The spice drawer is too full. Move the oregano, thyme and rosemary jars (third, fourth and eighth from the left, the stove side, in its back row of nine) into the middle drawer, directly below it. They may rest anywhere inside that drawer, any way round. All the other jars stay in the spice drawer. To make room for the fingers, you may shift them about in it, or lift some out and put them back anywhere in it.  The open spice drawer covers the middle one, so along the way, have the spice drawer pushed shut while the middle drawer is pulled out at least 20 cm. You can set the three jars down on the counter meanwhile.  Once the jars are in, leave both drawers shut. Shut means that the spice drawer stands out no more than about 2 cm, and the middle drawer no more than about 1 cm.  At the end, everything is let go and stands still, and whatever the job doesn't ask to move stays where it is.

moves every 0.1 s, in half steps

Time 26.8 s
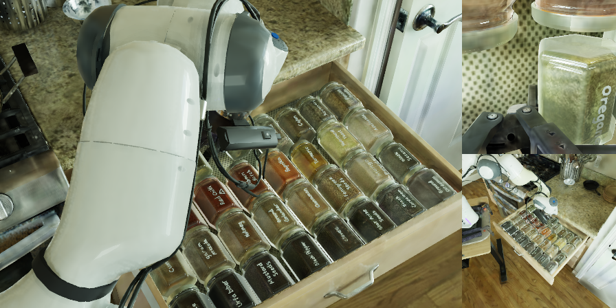C548 R480740459453588490425454453060e487603379

R502364479521500517490
R498348469513500511490
R496336464504500505490
R490324463496498501490
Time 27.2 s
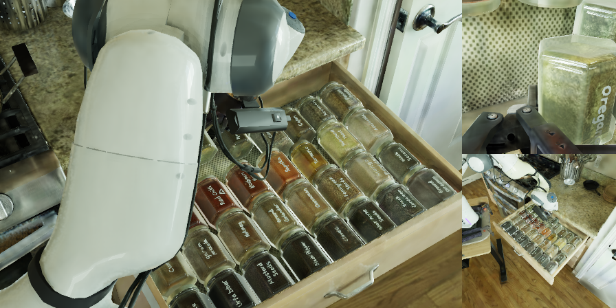C548 R483722460450586497426455449060e489591373

R484364463494498502490
R487364462489498499490
R471382493484498496490
R455388525481498493490
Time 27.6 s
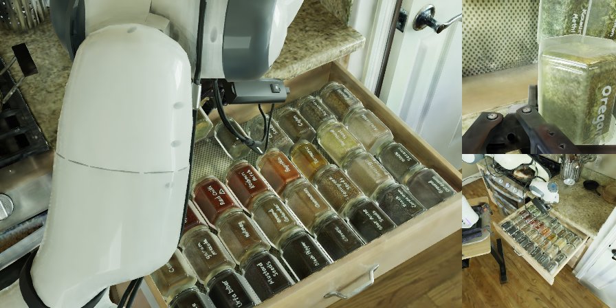C548 R480705459449586495427454449060e487581367

R446418550481500491490
R442450566483500490490
R448478573483500490490
R469498554486500494490
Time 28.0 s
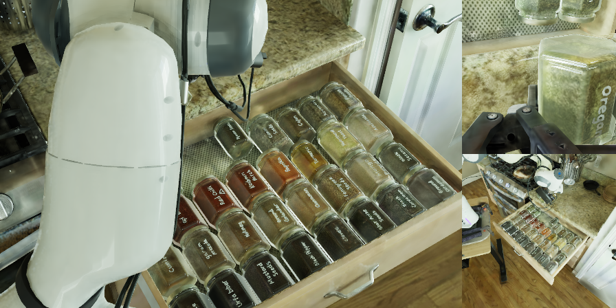C548 R470696469452587490426454451060e483583370

R476510556486500494490
R482514555486502494490
R481510557485502492490
R484516548488502493490
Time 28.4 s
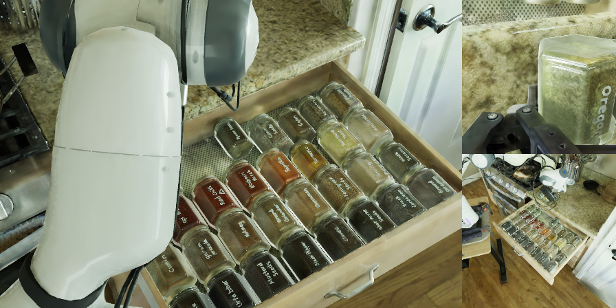C548 R465699476453587488425453453060e481592375

R490520538490500493490
R497522526490500494490
R506512515490502494490
R511508509491502496490
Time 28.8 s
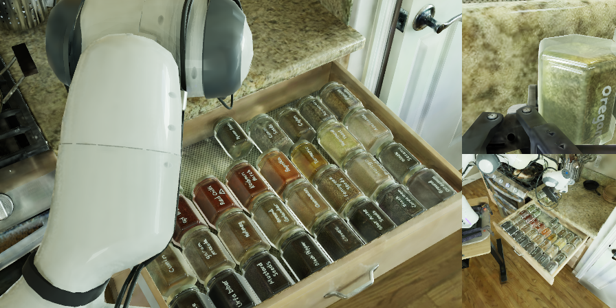C548 R462704481454588486425453453060e480600379

R512504505493502496490
R513504501493502496490
R510504499493502496490
R510506499493502496490
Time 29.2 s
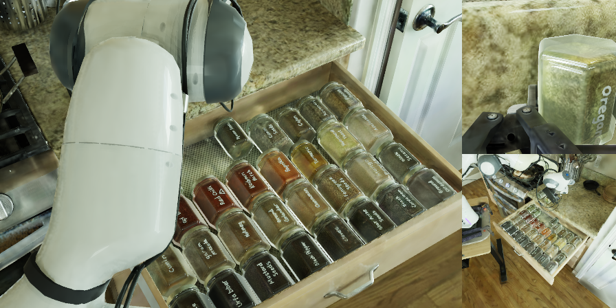C548 R462707481454587486425453453060e481602380

R510506499493502496490
R510504497495502495490
R511504495493502496490
R511504495493502496490
R511504495493502496490
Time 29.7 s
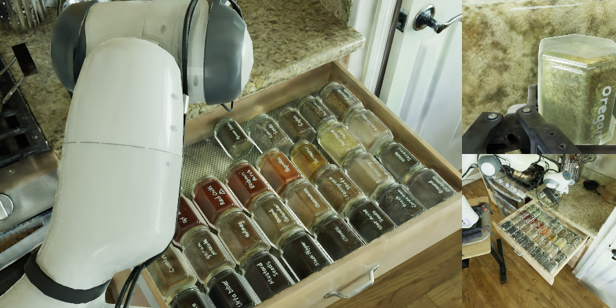C548 R462707482454587486425453453060e481603380

R510504493493502496490
R510504493493502496490
R510504493493502496490
R510504493493502496490
R510504493493502496490
R510504493493502496490
R510504493495500495490
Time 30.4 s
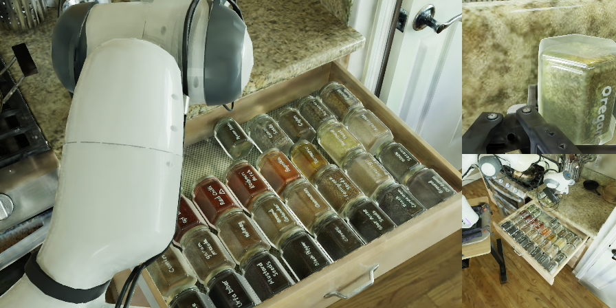C548 R463707482454588485424453454060e481604381

R509502495
R505502496
R503502497
R503500497
R503500497
R503500497
R503500497
R503500497
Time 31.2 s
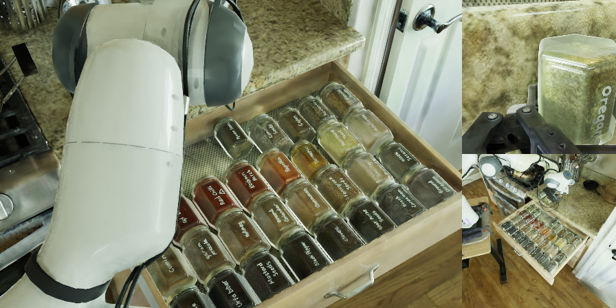C548 R463707481455588484424453455060e481604381

R503500497
hold
hold
hold
R502500499500500500519
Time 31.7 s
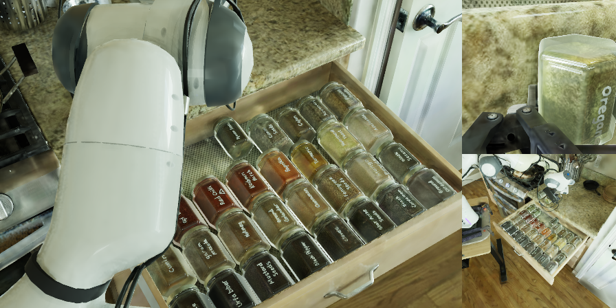C548 R463707481456588484424453455060e481604381

R502500499500500500519
R502500499500500500519
R500498500501502502512
R498496501
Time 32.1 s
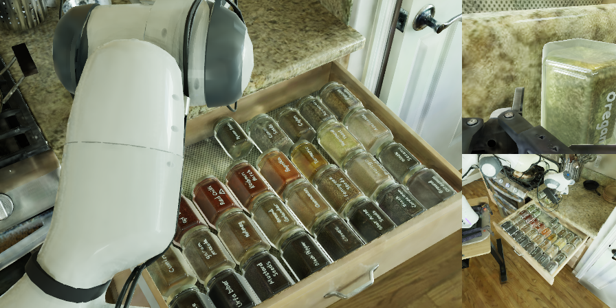C548 R464708481456588483424454455078e481604381

R497494503
R495494504
R494494502
R494494502
R494494502
R494494502
R494494502
R499466504
R506440507
R524420506502500499500
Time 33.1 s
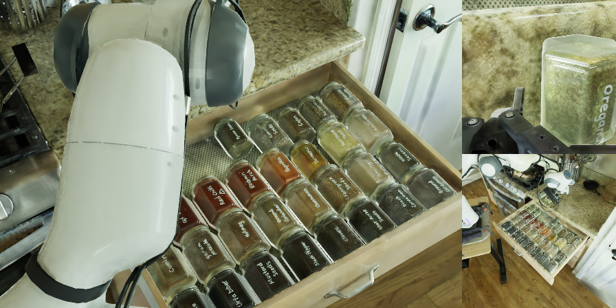C548 R465705482456588484424454455078e481603380

R542408501501500498500
R566430490505500488500
R583460479507500481500
R593484468508498477500
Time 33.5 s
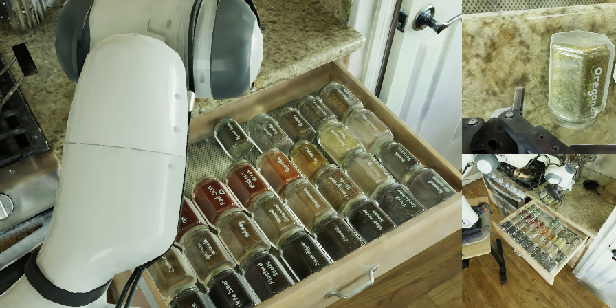C548 R474696483460591487421459454078e483598378

R596498465512498476500
R598502463514496475500
R599500460514496475500
R571496464512496482500
